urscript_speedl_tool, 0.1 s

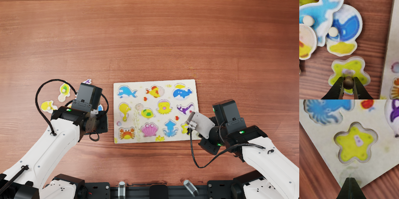R 156 850 171, -37 90 21, 51 1 86, 0. L -185 828 205, 0 98 21, 100 -2 8, 10. Camera 880, -1 94 33, 100 1 0

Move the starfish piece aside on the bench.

speedl(in_tool([0.000, 0.000, 0.000, 0.00, 0.00, 0.00]), a=5) # right
rq_move(255) # right
speedl(in_tool([-0.025, -0.003, 0.031, 0.02, -0.27, 0.02]), a=5) # left
rq_move(255) # left
